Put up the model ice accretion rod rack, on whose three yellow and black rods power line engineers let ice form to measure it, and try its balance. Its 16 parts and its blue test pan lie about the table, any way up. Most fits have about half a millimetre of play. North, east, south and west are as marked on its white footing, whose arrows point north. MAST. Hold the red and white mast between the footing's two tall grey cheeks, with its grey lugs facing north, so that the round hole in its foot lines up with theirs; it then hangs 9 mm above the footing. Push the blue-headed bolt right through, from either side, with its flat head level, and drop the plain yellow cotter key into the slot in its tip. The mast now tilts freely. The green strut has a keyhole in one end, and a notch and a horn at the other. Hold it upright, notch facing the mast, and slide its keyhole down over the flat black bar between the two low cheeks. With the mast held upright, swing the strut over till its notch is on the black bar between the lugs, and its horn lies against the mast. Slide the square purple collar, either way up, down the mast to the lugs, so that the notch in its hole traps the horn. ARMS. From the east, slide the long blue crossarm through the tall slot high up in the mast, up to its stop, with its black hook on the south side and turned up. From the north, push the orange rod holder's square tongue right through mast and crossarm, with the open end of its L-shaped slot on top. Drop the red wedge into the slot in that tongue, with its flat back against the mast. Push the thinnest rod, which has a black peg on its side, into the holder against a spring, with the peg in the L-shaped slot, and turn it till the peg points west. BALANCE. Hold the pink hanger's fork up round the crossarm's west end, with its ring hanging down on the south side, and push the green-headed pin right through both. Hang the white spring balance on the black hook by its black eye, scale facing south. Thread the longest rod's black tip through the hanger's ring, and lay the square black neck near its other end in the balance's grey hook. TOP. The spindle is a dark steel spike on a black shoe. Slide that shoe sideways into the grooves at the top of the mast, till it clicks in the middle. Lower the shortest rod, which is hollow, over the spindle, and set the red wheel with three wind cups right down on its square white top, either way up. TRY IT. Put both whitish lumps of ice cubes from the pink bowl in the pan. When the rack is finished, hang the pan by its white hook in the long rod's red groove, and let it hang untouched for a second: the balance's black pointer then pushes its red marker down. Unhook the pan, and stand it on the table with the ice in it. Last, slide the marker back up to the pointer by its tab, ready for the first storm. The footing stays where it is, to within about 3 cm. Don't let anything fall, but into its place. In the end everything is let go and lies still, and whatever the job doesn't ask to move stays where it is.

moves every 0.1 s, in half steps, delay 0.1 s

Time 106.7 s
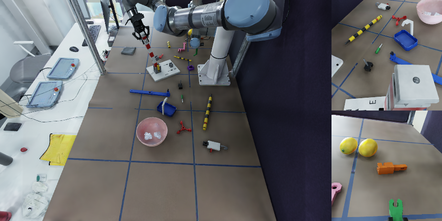C554 R570736615523558578597483484016 L458676530539578451413515454034

R426460430473466449490
R420454428471462447490
R416450426469460446490
R414446426469458446490
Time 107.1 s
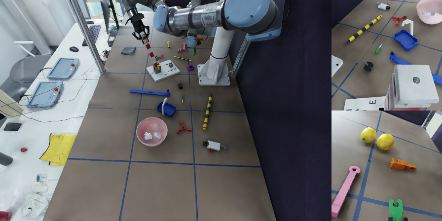C554 R561731607525561575593462501016 L458676530539578451413515454034

R412442427469456446490
R412438429469456448490
R412434431467456450490
R412432435467456452490
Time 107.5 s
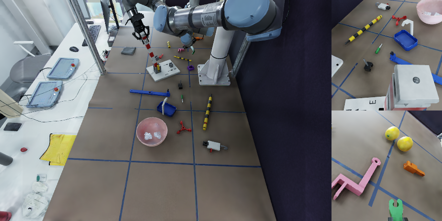C554 R551725598526565571580444522016 L458676530539578451413515454034

R415430438470456454490
R419432444470456456490
R423432448472458459490
R429436454474460461490
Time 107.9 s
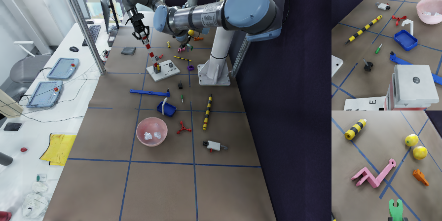C554 R540717591526569567562434543016 L458676530539578451413515454034

R436440459476462467490
R444446465480466471490
R452454470483472475490
R463462476487478481490
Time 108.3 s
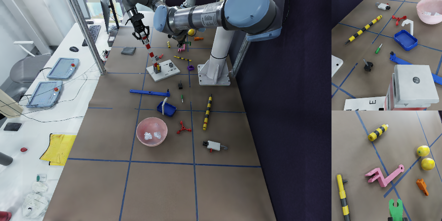C554 R532709586526572564544432559016 L458676530539578451413515454034

R473472483489484487490
R483482489493490490490
R490490493496494494490
R496494496
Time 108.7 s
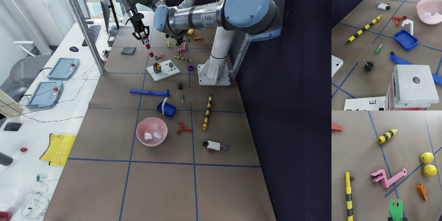C554 R529706584526573563534432565016 L458676530539578451413515454034

R498498496
hold
hold
hold
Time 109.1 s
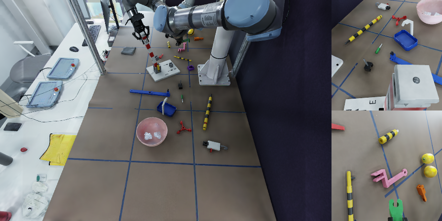C554 R528705584526573563533432566016 L458676530539578451413515454034

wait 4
R498502498500496498490
R496504496498490496490
R492508494493480490490
R487512489491472486490
R485516485489462481490
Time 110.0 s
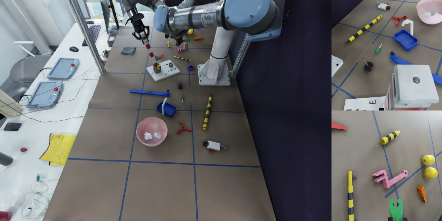C554 R528706583526574563530432567016 L458676530539578451413515454034

R483520481487454477490
R479524479485448473490
R477526475482440471490
R474530471482434467490
